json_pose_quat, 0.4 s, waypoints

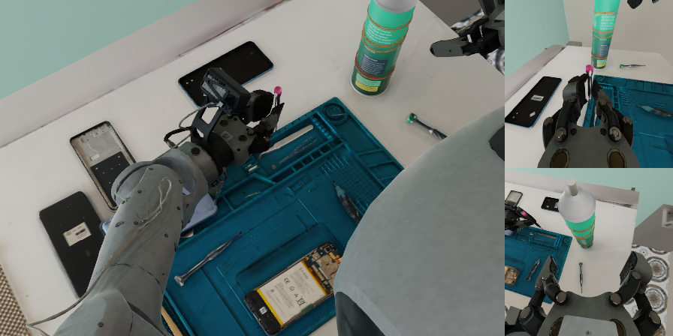R 352 -352 198, 78 20 -59, 24 -97 0, 121. L 442 -98 92, 17 -98 -8, -98 -18 3, 7. Camera 29 236 858, 39 -28 -88, -58 -82 0
{"right": {"position": [0.352, -0.352, 0.198], "rotation": [0.057, -0.884, -0.109, -0.450], "gripper": 0.121}, "left": {"position": [0.442, -0.098, 0.092], "rotation": [0.445, 0.570, -0.463, 0.513], "gripper": 0.007}}

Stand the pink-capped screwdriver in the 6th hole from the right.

{"left": {"position": [0.443, -0.100, 0.096], "rotation": [0.443, 0.579, -0.463, 0.503], "gripper": 0.003}}
